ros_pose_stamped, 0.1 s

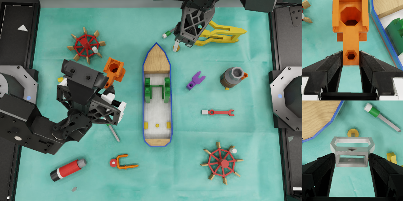R 176 -81 140, 7 23 -97, 94 -33 -1, 39. L 2 121 162, 65 -26 -71, -38 -92 -2, 18. Camera -133 2 687, 19 1 -98, 1 -100 -1
right_pose: {position: {x: 0.1760, y: -0.0814, z: 0.1401}, orientation: {x: -0.809, y: -0.574, z: -0.099, w: 0.075}}
right_gripper: {position: 0.0393}
left_pose: {position: {x: 0.0025, y: 0.1212, z: 0.1617}, orientation: {x: 0.907, y: -0.184, z: 0.374, w: 0.066}}
left_gripper: {position: 0.0178}

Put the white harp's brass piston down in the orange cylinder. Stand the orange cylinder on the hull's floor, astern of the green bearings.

right_gripper: {position: 0.0230}
left_pose: {position: {x: -0.0255, y: 0.0832, z: 0.1658}, orientation: {x: 0.914, y: -0.137, z: 0.378, w: 0.056}}
left_gripper: {position: 0.0030}
